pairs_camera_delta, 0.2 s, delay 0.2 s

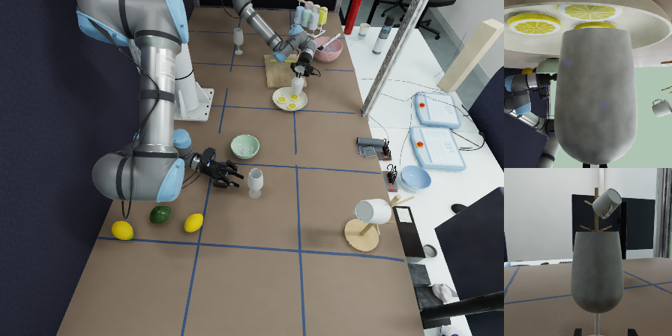R -55 56 1111, 91 41 -12, -41 75 -52, 44. L 253 -503 1391, -33 76 -56, 94 26 -20, 11. Camera 1004, 1 -57 -82

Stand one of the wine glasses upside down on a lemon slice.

R: position x=+0 y=+0 z=+0 grip=+1 | L: position x=-7 y=+16 z=+2 rotation rx=+0.1 ry=-0.1 rz=+0.1 grip=-11
